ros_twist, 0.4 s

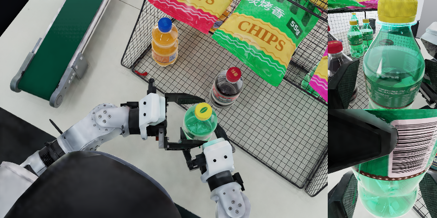R 257 -8 103, 66 73 -17, 74 -67 -1, 59. L 253 -11 168, 49 -87 0, -87 -49 2, 74. Camera 78 -31 741, 27 15 -95, 49 -87 0

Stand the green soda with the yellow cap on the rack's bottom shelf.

right_twist: {linear: {x: 0.107, y: -0.176, z: -0.028}, angular: {x: 0.01, y: 0.00, z: -0.74}}
right_gripper: {position: 0.019}
left_twist: {linear: {x: -0.057, y: 0.105, z: 0.002}, angular: {x: 0.00, y: 0.00, z: 0.00}}
left_gripper: {position: 0.075}
